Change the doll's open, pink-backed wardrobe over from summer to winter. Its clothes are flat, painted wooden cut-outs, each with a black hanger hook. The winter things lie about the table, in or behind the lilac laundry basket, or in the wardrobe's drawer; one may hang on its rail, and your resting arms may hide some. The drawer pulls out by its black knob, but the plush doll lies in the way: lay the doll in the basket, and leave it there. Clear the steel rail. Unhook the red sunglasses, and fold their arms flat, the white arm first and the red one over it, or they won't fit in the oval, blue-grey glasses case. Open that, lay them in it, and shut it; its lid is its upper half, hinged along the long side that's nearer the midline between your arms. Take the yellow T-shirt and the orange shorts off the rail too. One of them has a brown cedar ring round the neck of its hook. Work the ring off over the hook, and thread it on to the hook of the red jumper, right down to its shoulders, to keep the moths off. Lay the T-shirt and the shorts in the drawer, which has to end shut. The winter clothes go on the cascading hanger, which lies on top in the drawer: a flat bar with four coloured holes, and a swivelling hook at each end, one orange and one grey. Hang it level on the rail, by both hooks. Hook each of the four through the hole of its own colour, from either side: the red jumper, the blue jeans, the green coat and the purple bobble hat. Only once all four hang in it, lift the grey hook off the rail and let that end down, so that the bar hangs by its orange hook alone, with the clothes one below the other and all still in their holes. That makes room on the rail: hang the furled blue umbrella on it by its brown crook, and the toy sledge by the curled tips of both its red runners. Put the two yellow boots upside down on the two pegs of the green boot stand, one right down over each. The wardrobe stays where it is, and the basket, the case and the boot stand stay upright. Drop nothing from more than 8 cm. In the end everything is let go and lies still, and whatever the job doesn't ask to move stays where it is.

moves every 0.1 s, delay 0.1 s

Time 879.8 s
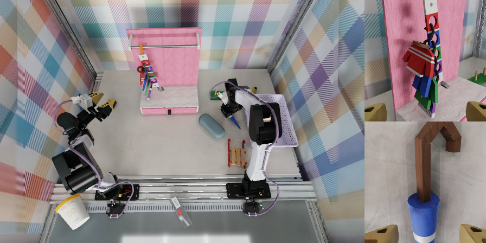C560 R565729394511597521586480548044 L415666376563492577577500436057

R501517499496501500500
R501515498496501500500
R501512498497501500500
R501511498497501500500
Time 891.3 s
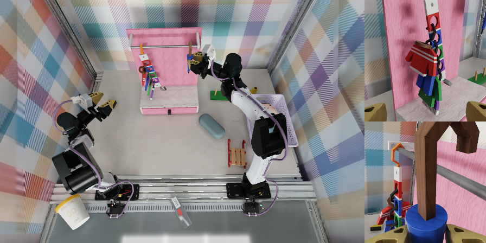C560 R503640409412491546547486587023 L415666376563492577577500437057

R502508511499501500490
R502507511
R501506513
R502505511
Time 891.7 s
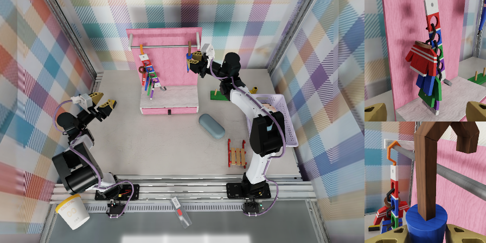C560 R502641411412491546547487587023 L415666376563492577577500437057

R502504511
R503505511500502500490
R504505512
R504506513
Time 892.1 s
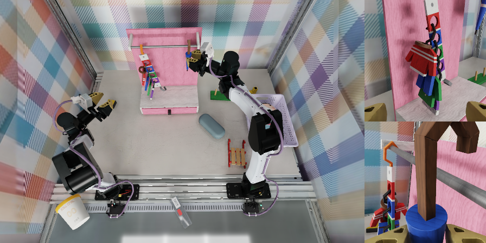C560 R502641412412490546547486587023 L415666376563492577577500437057

R504505515
R505504514
R505506514
R506507514
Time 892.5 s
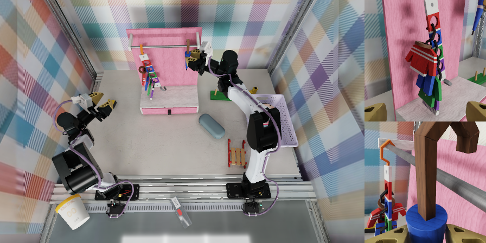C560 R501641414412490546547486587023 L415666376563492577577500437057

R507508513499503499490
R507510512498503499490
R507512511497503499490
R507513511497503499490
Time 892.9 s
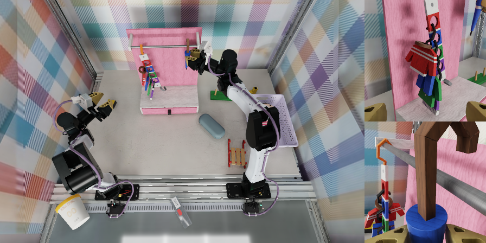C560 R501642416412490546547486587023 L415666376563492577577500437057

R507516510496503499490
R508517509496503498490
R508518509496503498490
R508521509495503498490
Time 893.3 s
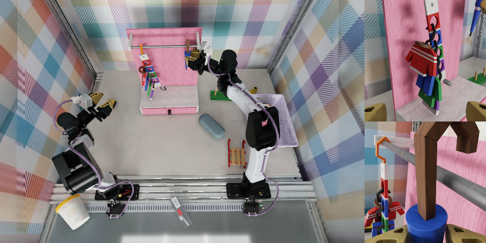C560 R501642416412490546547486587023 L415666376563492577577500437057

R508524508494503498490
R508525508494503498490
R508525508494503498490
R508524508494503498490
R508522508495503498490
R508522508495503498490
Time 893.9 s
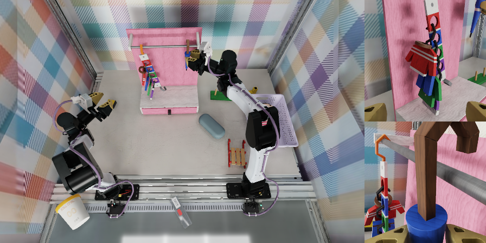C560 R501643416412491546547487587023 L415666376563492577577500437057

R508522508495503498490
R508522508495503498490
R508522508495503498490
R506519507495502498490
R503513505497502499490
R501508503
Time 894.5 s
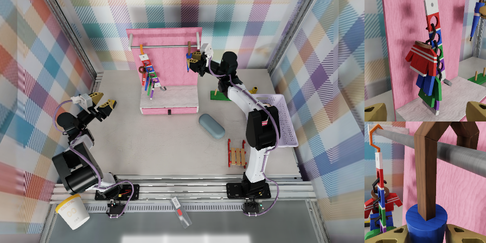C560 R502647417412493548548489587023 L415666376563492577577500437057

R500506501
R500503501
R500503501
R500503501
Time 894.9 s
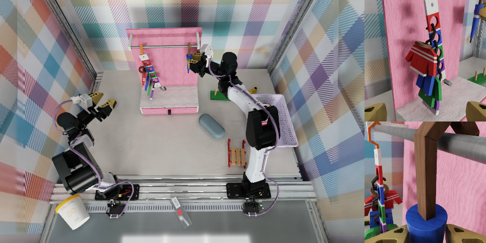C560 R503648418412494548548490587023 L415666376563492577577500437057

R500502501
R500502501
R500502501
R500502501
R500502501
R500502501
R500502501
R500502501
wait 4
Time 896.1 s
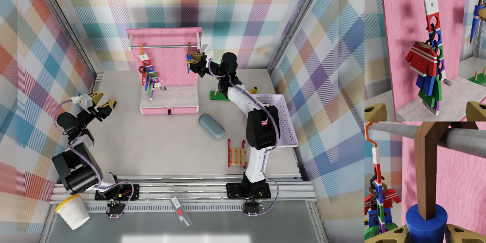C560 R503649418413494549549490587023 L415666376563492577577500437057

hold
R499500500500499500514
R499500500500499500510
R499500500500499500508
hold
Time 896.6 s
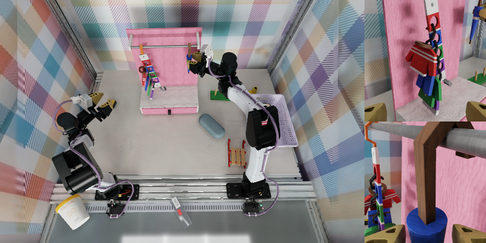C560 R503649418413494549549490587033 L415666376563492577577500437057

hold
hold
hold
hold
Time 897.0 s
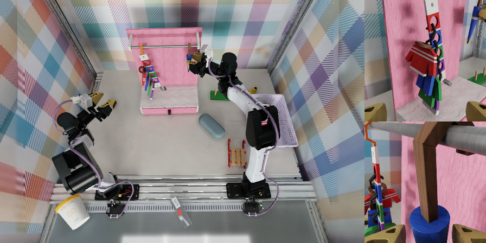C560 R503649418413494549549490587033 L415666376563492577577500437057

R499498499
R500497499
R500497499
R500497499
R500497499
R500497499
R500497499
R500497499
R500497499
R500497500
R500497499
R500497499
R500497499
R500497500
R500497499
R500497499
R500497499
R500497499
R500497499
R500497500
R500497500
R500498500
R500497500
R500497500
R500497500
R500497500
R500498500
R500498500
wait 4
R501499500
R502499500
R503500499500501500500
R512501494498502499500
R521501490498504499500
R531506480494507498500
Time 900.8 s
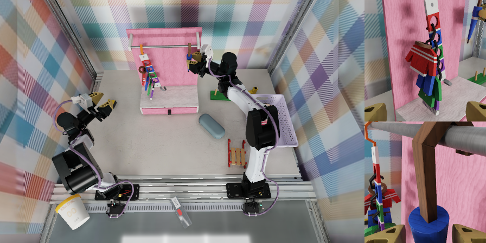C560 R504650418413495549550491586033 L415666376563492577577500437057

R536506470493509497500
R536503465493510497500
R531506463491511496500
R528517464487513494500
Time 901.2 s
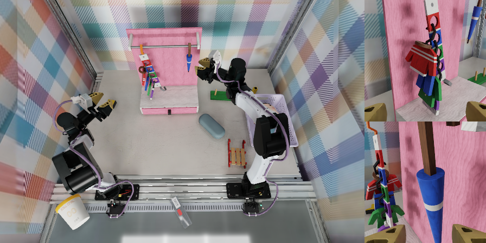C560 R513652410416500554554496584033 L415666376563492577577500437057

R523524470486513493500
R523530470484514492500
R524534469483515492500
R523534469483514492500
